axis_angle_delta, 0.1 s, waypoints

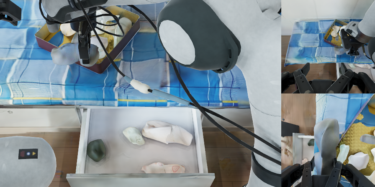R 465 177 99, -12 5 -99, 99 8 -11, 53. L 347 338 344, 48 0 -88, 0 -100 0, 89. Camera -199 -3 851, 57 1 -82, 2 -100 0

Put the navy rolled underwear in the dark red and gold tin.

right position: 3.5 2.3 0.5; rotation: -0.22 0.83 0.51 1.4; gripper: 1.4
